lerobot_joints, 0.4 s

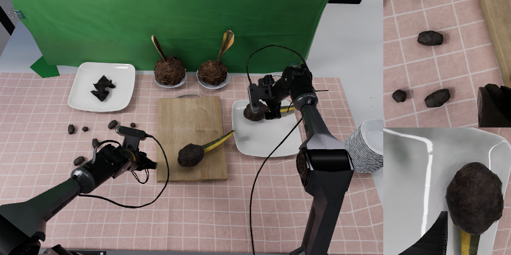R joints 1 124 -112 10 64 -101, 511 -248 102, 28 15 -95, 94 15 30, 90. L joints -31 85 -48 13 33 -26, 301 154 84, 41 -10 -91, -23 -97 1, 14. Camera -28 0 863, 50 -1 -87, 2 -100 2
{"right_j1.pos": 0.9, "right_j2.pos": 124.4, "right_j3.pos": -112.3, "right_j4.pos": 10.4, "right_j5.pos": 64.4, "right_j6.pos": -101.3, "right_grip.pos": 90, "left_j1.pos": -31.1, "left_j2.pos": 85.5, "left_j3.pos": -48.0, "left_j4.pos": 12.7, "left_j5.pos": 33.1, "left_j6.pos": -26.2, "left_grip.pos": 14}

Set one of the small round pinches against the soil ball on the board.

{"right_j1.pos": 0.9, "right_j2.pos": 124.4, "right_j3.pos": -112.3, "right_j4.pos": 10.4, "right_j5.pos": 64.4, "right_j6.pos": -101.3, "right_grip.pos": 91, "left_j1.pos": -48.3, "left_j2.pos": 96.2, "left_j3.pos": -55.1, "left_j4.pos": 16.4, "left_j5.pos": 30.3, "left_j6.pos": -30.9, "left_grip.pos": 0}
